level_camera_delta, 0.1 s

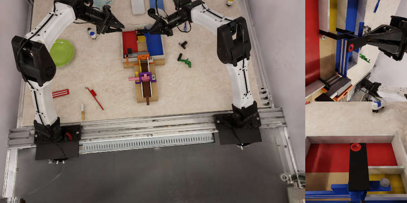R -6 825 580, -86 48 -16, -11 13 99, 9. L -140 752 548, 80 60 0, 56 -76 33, 18. Camera 912, 0 96 28, 100 0 0

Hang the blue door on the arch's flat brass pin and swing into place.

R501500501500500500515 L500500500500500500501
